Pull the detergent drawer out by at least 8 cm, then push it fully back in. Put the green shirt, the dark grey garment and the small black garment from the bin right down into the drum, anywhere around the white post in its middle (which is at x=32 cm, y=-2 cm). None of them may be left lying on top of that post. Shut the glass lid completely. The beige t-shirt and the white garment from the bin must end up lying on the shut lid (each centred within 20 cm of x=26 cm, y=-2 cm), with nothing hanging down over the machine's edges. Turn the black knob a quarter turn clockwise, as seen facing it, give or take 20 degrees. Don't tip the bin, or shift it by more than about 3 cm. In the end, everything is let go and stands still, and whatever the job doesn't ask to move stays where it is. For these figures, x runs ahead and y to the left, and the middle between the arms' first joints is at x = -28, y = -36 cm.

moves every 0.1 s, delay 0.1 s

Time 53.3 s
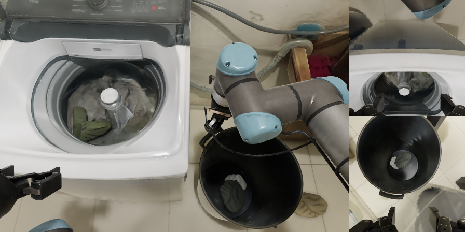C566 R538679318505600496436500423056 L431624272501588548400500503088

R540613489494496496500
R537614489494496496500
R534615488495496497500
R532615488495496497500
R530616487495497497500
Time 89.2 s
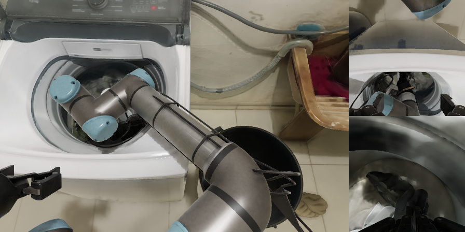C566 R443714331515599506445513417007 L431624272501588548400500503088

R503535500500500500518
R503530501500500500518
R503522501500500500518
R503515501500500500518
R502510501500500500509
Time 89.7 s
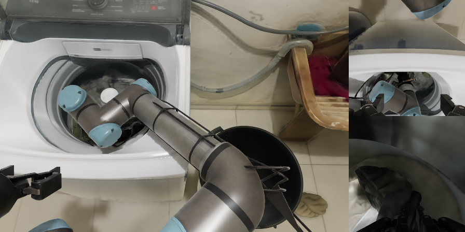C566 R443724330515599506445513417021 L431624272501588548400500503088

R502506501
R502504501
R502503501
R502502501
hold
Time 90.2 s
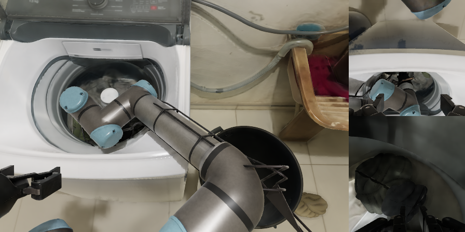C566 R443726331514599506445513417025 L431624272501588548400500503088

hold
hold
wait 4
R498491499
R498483499
R496466499
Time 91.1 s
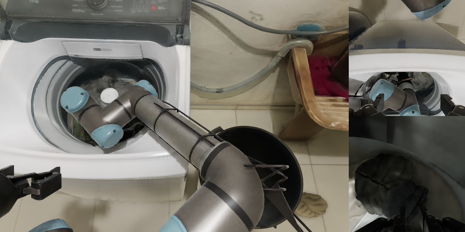C566 R444726331515599505445513417025 L431624272501588548400500503088

R495449499
R498425501500500502500
R501407503501501503500
R511394510501501507500
R521387518502502510500
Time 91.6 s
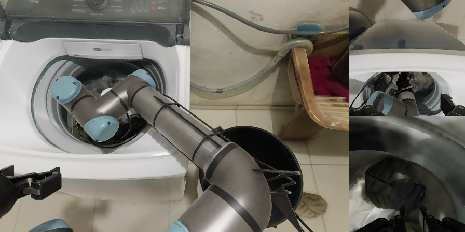C566 R443710331514599505445512417025 L431624272501588548400500503088

R531386526502502514500
R539386532503502516500
R546389537504502519500
R551392539505503520500
R556395541506503522540
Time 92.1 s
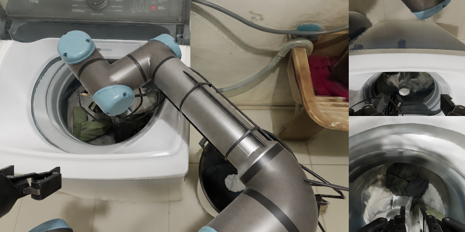C566 R453677339500600507442506419025 L431624272501588548400500503088

R558396543506503523540
R561397544507503524540
R563398544508503525540
R565399544510503525537
R566400544511503526522
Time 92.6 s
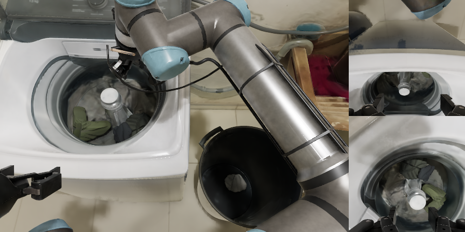C566 R470646352477596514439497421060 L431624272501588548400500503088

R567401544512503526511
R568401543512503527511
R569402543513502527500
R569402543514502527500
R570402543515502527500
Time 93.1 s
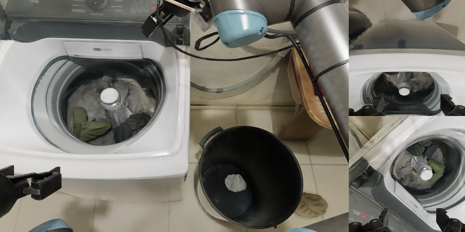C566 R490617366452584525439489422076 L431624272501588548400500503088

R570401543516502527500
R569400545518501528500
R568400546519500528500
R559402554521498528500
R551404562523497528500
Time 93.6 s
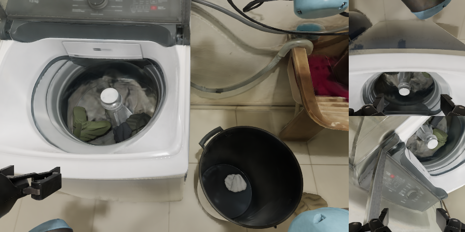C566 R511589380431562538441484421076 L431624272501588548400500503088

R517434566519496522500
R486461566515497516500
R467486555510497509500
R457503544506498505500
R456510531503499503500
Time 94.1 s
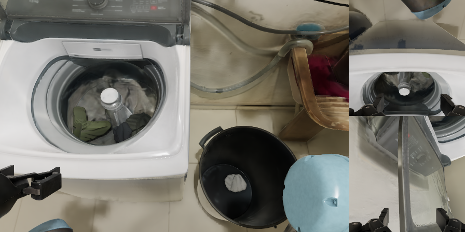C566 R515571399420538545447487416076 L431624272501588548400500503088

R461512523
R471509514
R481506508
R489503504
R494501502
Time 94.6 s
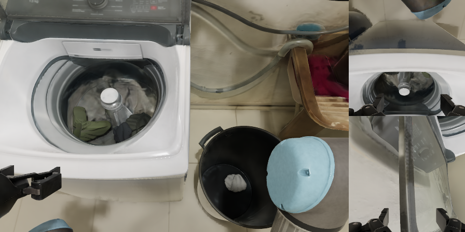C566 R505574406419536546447487416076 L431624272501588548400500503088

R496500500
R498499500
R498499499
hold
hold
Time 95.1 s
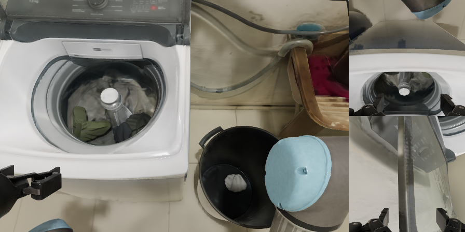C566 R504574407419536546447487416076 L431624272501588548400500503088

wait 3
R501497493503498499495
R502495485506497499495
R502492474509495498489
R503489465512494498489
R504489457515492497488
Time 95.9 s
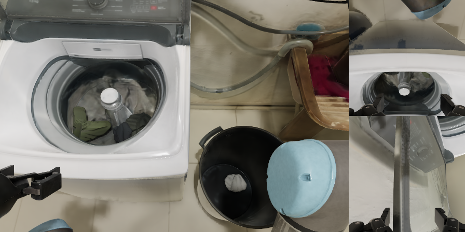C566 R503573403418535545449491414072 L431624272501588548400500503088

R504490450518490496489
R504492442521487495490
R504493436523485494490
R503498428526482492491
R503502424528481490492
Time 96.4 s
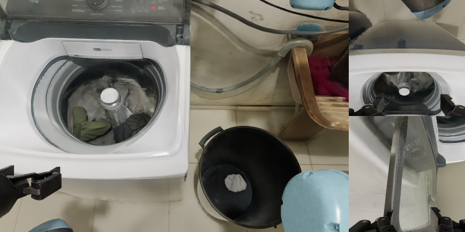C566 R504571388414531542460510409059 L431624272501588548400500503088

R503509421529480488500
R502516420530479487500
R501524421531479484500
R501530422531479482500
R500537423532480481500
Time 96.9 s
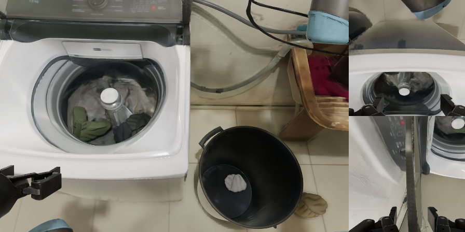C566 R505574365410531532483542411052 L431624272501588548400500503088

R500542425532481480500
R500548428532483480500
R500553431532485481500
R499559435532487482500
R500563438533489483500
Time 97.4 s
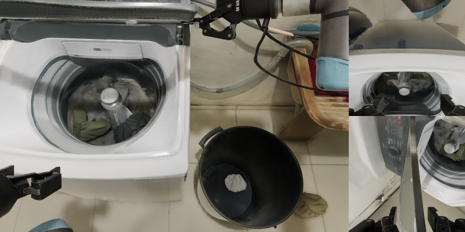C566 R504587343412540527510569429052 L431624272501588548400500503088

R500567443533491484500
R500571447533493485500
R501574453533495487500
R501576458533497488500
R501575465533498490500
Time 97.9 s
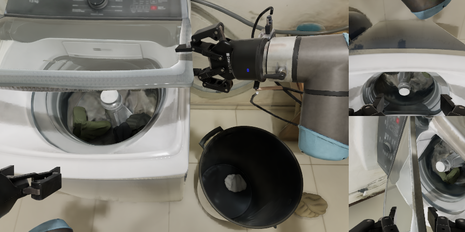C566 R504608326416544533528586457053 L431624272501588548400500503088

R501574470532499492500
R502570477530499493500
R502566481528500494500
R502559486525500495500
R501553490522500496500
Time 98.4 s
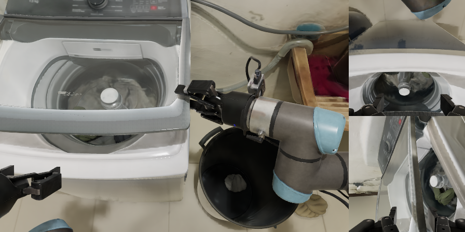C566 R505630318420539545536592486053 L431624272501588548400500503088

R501545493519500497500
R500539495517500498500
R500531497514500499500
R500525498511500499500
R503516498508500500500
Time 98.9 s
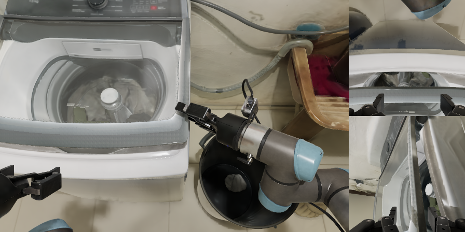C566 R505644316421532552539592504053 L431624272501588548400500503088

R506510498505500500500
R511505498
R517501499
R524500499
R500500500
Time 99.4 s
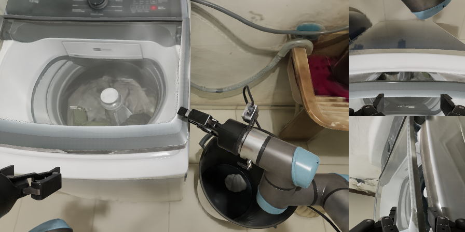C566 R507648316421529554540591508053 L431624272501588548400500503088

R500500500
R495501500
R495501500
R497500501
hold
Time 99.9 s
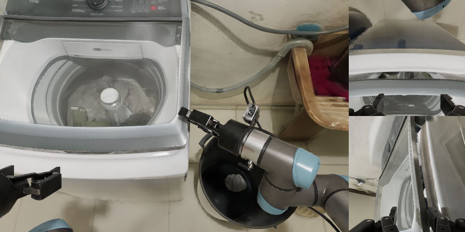C566 R507648315421529554539591509052 L431624272501588548400500503088

hold
hold
hold
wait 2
R517500498 L504496515498495501500
R533500497 L509492530497490502500
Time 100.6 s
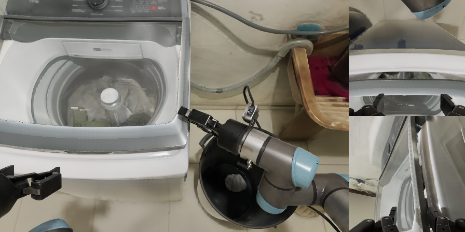C566 R507648316421529554539591509052 L431624272501588548400500503088

R558502501498501500500 L513486555495485502500
R578503505496503501500 L516482576494481502500
R590509514492506501500 L516480594493479500500
R597515521489509502500 L514481607493479499500
R600527524485512503500 L511483614493480497500
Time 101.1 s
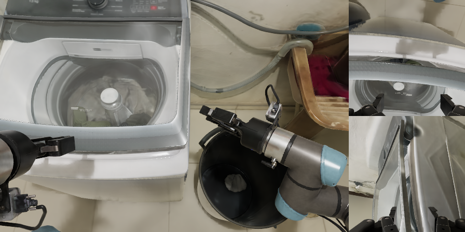C566 R524649317422531555540592505052 L435619289492590543401498487088

R602538525481515503500 L509485619493481496500
R601551520478517503500 L506487621493483494500
R600560515476518502500 L504489621494484493500
R598568508474518502500 L503491622495486493500
R595573501473518501500 L501492622495487492500
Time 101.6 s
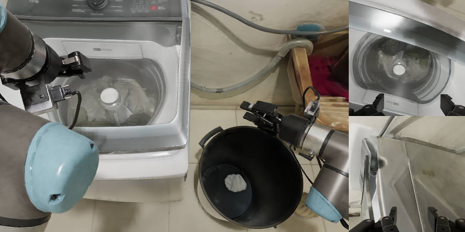C566 R554662325430541559537591481052 L438614324489593534405500469088

R592578495473518501500 L501494622496488492500
R590580489473518501500 L500495622497489492500
R588582484473517500500 L499499621498489491500
R587583480473517500500 L499501621499490491500
R585584475474517500500 L499507621501491491500
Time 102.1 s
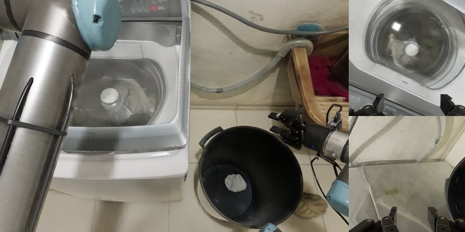C566 R582685324441557557530581450052 L439612360493595529410507457088

R584584472475517500500 L498512621502491491500
R583584469476516500500 L498526616503492492500
R582584467476516500500 L498538611503493492500
R581585466477516499500 L499551591503495494500
R581584465477516499500 L500560572502497496500
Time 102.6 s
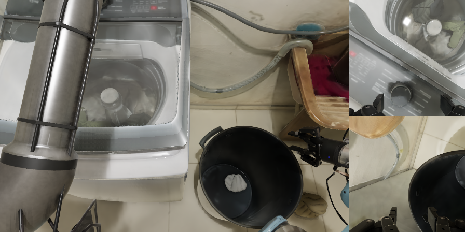C566 R608710316451572549520564426052 L439617396499595531415515449088

R580585465478516499500 L500557550502498497500
R579586465478516498500 L500552534
R577588466479516498500 L500537520
R575590467479516498500 L500525511
R572593469480516498500 L500515506
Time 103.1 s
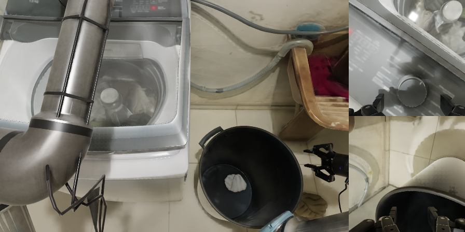C566 R632736306459583539507545411052 L439632411501594533417519448088

R570595470481516498500 L500508503
R567597471481516497500 L500504502
R565599471482516496500
R563600472483517495500
R562601472483517494500 L500498499
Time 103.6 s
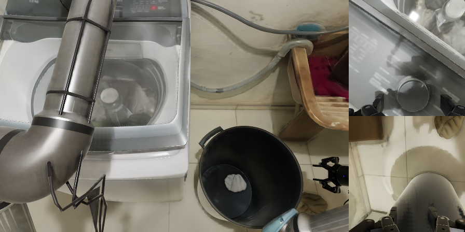C566 R653765298467591527493526404052 L439635412501594533417519448088

R560602472484517493500 L500497499
R559603472484517493500 L500497499
R557603472485518492500 L500497499
R556604472486518491500 L500498499
R555604472487518490500
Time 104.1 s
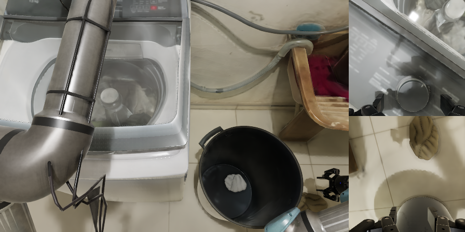C566 R671795290478596516477510403052 L439635412501595532417519448088

R555604472487518489500
R553602472488518488500
R551600472488518488500
R544588475490516489500
R538576478492514490500
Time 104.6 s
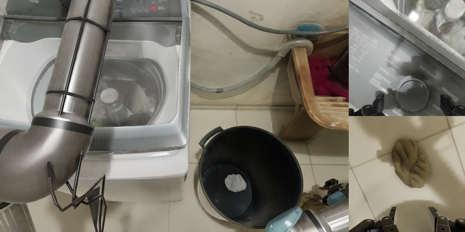C566 R688826282492600505460501408052 L439634412501595533417519448088

R526553484495509493500
R516533489497506495500
R508518493498503497500
R504508496
R502504497
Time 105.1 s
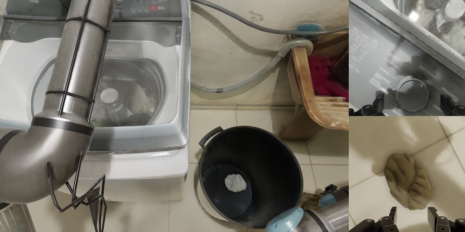C566 R695842278500600500452500412052 L439634412501594533417519448088

R501501498
hold
hold
hold
L499507502499500500487
L499513504499500500487
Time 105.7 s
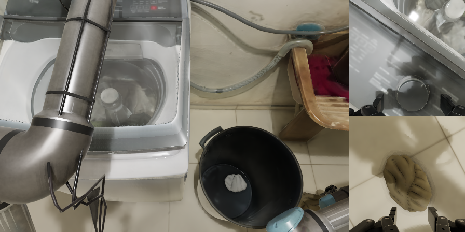C566 R696843277500600499451500413052 L439634412501594533417519448088

L499518505499500500482
L499523507500500500482
L499521505500500500494
L499517504
L499512503500500500474
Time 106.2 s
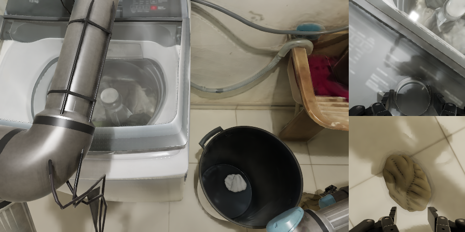C566 R696843277500600499451499413052 L439638413501595533417519448070

L499508502500500500474
L499506501499500500474
L499504501
L501504501499509503486
L501504501500517506486
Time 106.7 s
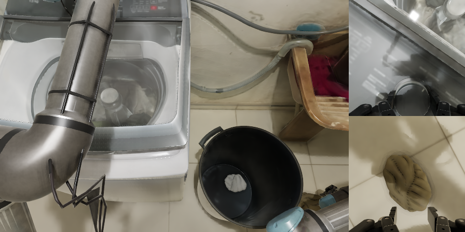C566 R696842277500600499451500413052 L438640414501594533417519448058

L501504501500535512486
L501504501500551518490
L501504501501566523490
L501504501501577527490
L501504501501583529490
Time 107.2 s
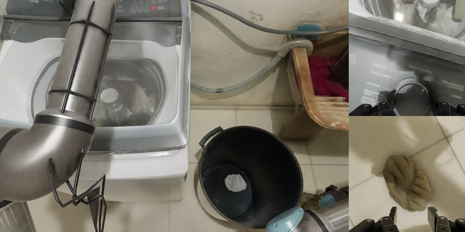C566 R696842277500600499451500413052 L438640414501595533401506484058

L501504501501585530490
L502504501500578527490
L502504501500570525490
L502504501500554519490
L502504501500540514490
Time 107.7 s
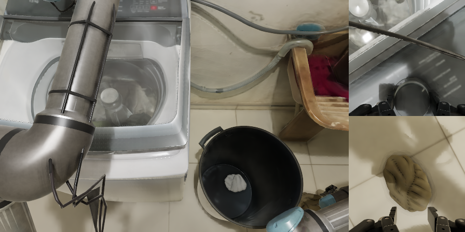C566 R696842277500600500451500413052 L438640414500594533422479560058

L503503500500525508490
L503503500500514505490
L503503500500508502521
L503503500499504501521
L503501499499502500521
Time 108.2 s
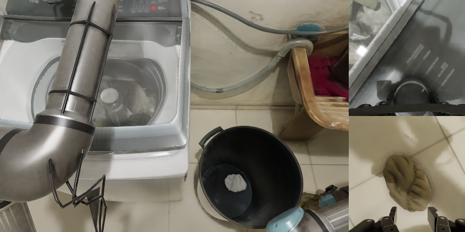C566 R696842277500600499451500413052 L438640414500594533443473578058

L503500499499501500521
L501487495499500500512
L500475491
L500467488
L500462487
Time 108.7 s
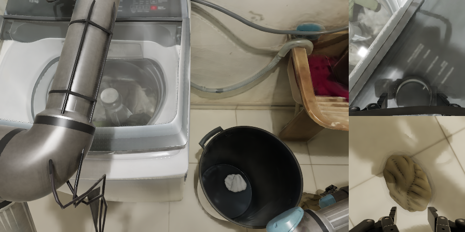C566 R696842277500600499451500413052 L438638413501595532444473579079

L500468489
L500478492
L500487495
L500492498
L500495499
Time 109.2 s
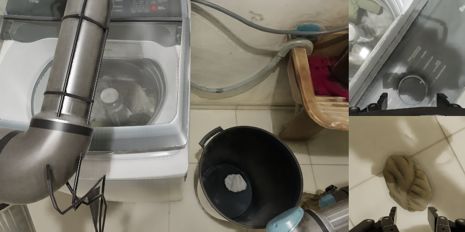C566 R696842277500600499451500413052 L438630410500595532444474579079

L500497499
hold
hold
hold
hold
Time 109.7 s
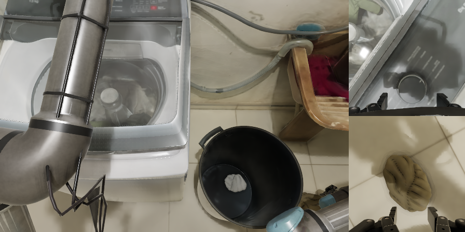C566 R696842277500600499451500413052 L438629410501595532444473579079

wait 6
R500505500 L500492498
R500509500 L500484495
R501515500 L500470485
R501520500500499501500 L500458476500498500500
R502525499 L500455452499492499500
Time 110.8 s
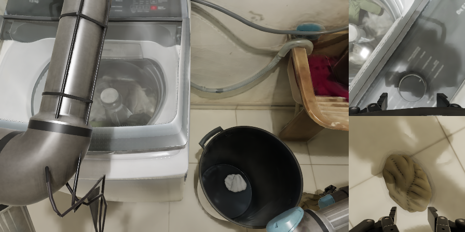C566 R696844277500600499451499413052 L438626408501595532444474579079

R502529499500498501500 L499455430498486499500
R502534499 L499465411497481498500
R503537499501498500500 L499476397497477498500
R503539499 L499486389498475497500
R503540498501498500500 L499494385499474497500
